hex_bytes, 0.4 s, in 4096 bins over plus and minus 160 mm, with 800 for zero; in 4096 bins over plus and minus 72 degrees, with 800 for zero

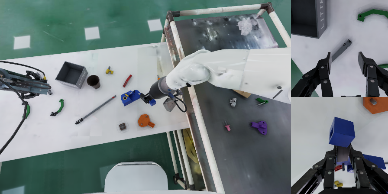R 38 732 240, -29 95 10, -64 -12 -76, 23. L -483 681 266, -8 96 25, -18 24 -95, 50. Camera 809, 5 95 32, 100 -5 0

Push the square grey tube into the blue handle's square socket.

800800800800800800FFF700840AC67A2774B8E7A4
